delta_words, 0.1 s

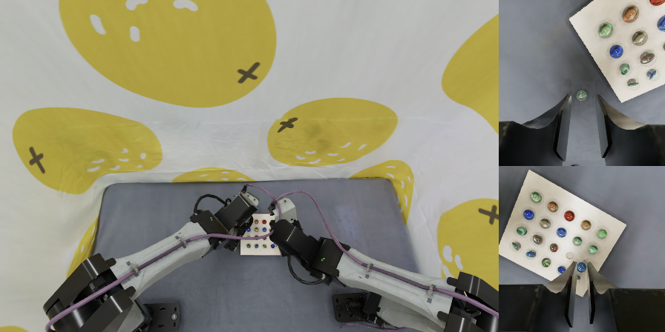R 98 806 136, -31 78 54, 88 3 46, 12. L -52 818 135, 17 95 25, 84 -1 -54, 30. Camera 851, 1 91 41, 100 -1 0

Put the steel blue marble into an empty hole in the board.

R right 4 down 12 tipnear 1 tipright 2 close 12 L left 4 down 10 near 3 tipnear 1 tipleft 2 open 1
